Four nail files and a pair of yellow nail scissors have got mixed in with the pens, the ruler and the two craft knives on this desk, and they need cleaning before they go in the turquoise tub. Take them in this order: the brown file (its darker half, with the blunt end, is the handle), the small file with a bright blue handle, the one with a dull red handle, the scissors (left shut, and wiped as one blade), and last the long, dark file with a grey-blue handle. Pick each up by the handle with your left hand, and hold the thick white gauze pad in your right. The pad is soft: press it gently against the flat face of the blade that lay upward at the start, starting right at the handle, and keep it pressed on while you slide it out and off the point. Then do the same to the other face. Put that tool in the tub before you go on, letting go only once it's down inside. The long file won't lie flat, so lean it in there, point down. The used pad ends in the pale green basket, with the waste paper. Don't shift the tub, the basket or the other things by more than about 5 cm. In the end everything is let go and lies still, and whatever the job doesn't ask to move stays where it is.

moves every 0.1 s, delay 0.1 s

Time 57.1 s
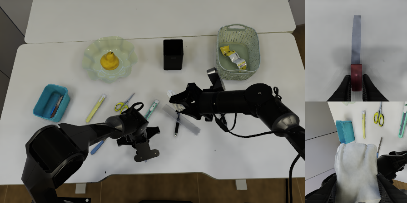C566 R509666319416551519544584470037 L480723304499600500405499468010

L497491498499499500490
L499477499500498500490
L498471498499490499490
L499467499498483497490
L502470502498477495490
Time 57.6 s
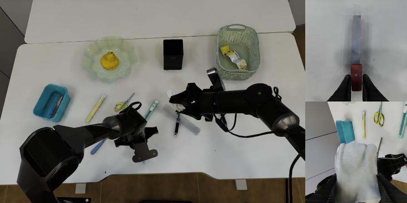C566 R509666319416551519544584470037 L478718302498600497407497462010

L503473503497475495490
L504476503497475495490
L504478502497475495490
L505479502497474495490
L505479502497474495490
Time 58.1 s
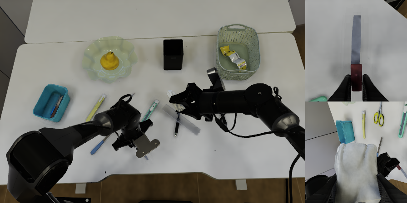C566 R509666319416551519544584470037 L477712301503600491425496434010

L505479502496475495490
L505479502496475495490
L506480502495475496490
L505480503495475496490
L505481503495475496490
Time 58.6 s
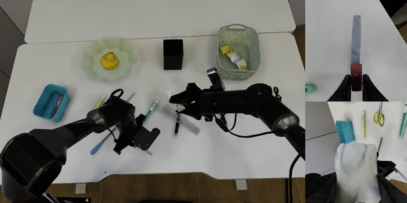C566 R509666319416551519544584470037 L477708300509598485450491414010

L504481502495475496490
L505481502495475496490
L504480502495475496490
L504481502494476496490
L503481501494476496490
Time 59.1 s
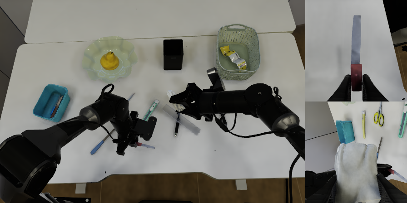C566 R509666319416551519544584470037 L477705299516597480481483403010

L503482501493476497490
L503481500493476497490
L503482500492476497490
L503482500492476497490
L503482499491477497490
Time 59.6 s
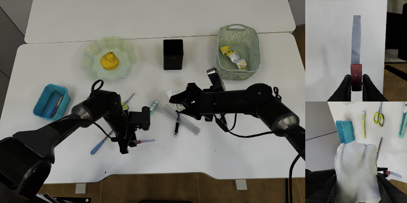C566 R509666319416551519544584470037 L477701299524594476512472405010

L502482499491477497490
L502483498490477497490
L502483498490477497490
R490501492498498501490 L502483498490477498490
R480501484497496502490 L502482498490478498490
